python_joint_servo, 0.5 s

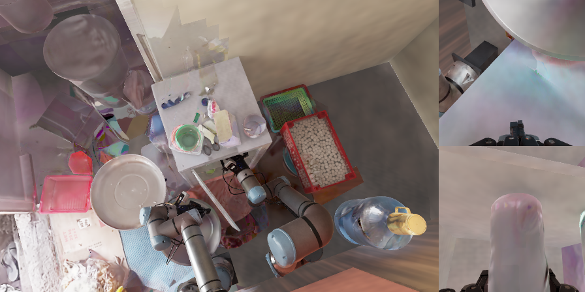R joints 97 -72 133 -221 -88 -3, 580 -8 418, 93 15 -34, -18 98 -6, 64. L joints 97 -95 127 -93 -144 88, 312 182 387, -19 -84 -51, 84 13 -52, 1. Camera 266 142 1705, 25 -9 -96, -31 -95 0
right.servo_j([1.697, -1.256, 2.328, -3.856, -1.539, -0.057])
right.gripper.move(0.064)
left.servo_j([1.699, -1.657, 2.222, -1.625, -2.508, 1.541])
left.gripper.move(0.001)

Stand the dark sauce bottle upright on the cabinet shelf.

right.servo_j([1.697, -1.236, 2.330, -3.882, -1.540, -0.058])
right.gripper.move(0.025)
